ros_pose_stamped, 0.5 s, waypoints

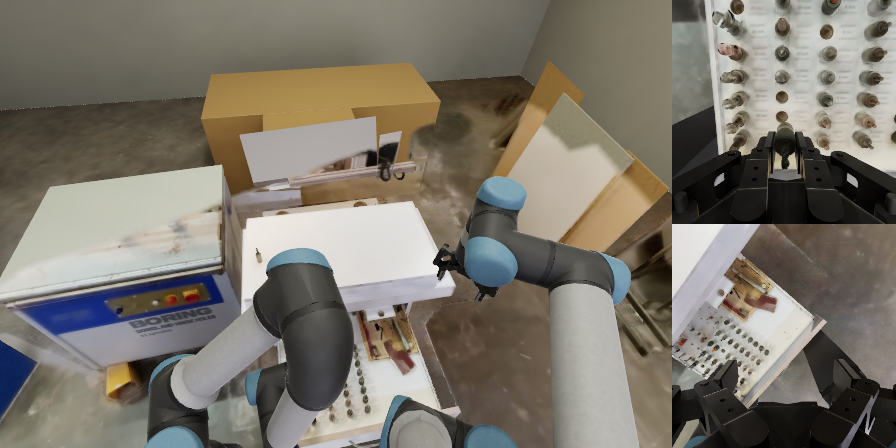R 327 -301 313, -3 0 -100, -64 -77 2, 85. L 215 67 -151, 0 0 -100, 18 -98 0, 17. Camera -102 -1 987, 69 -1 -73, -1 -100 0
right_pose: {position: {x: 0.3271, y: -0.3006, z: 0.3130}, orientation: {x: 0.940, y: -0.341, z: -0.014, w: 0.005}}
right_gripper: {position: 0.0849}
left_pose: {position: {x: 0.2149, y: 0.0665, z: -0.1508}, orientation: {x: -0.996, y: -0.089, z: 0.000, w: 0.002}}
left_gripper: {position: 0.0175}

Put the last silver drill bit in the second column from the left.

right_gripper: {position: 0.0850}
left_pose: {position: {x: 0.2098, y: 0.0676, z: -0.1840}, orientation: {x: -0.996, y: -0.089, z: -0.001, w: 0.004}}
left_gripper: {position: 0.0001}
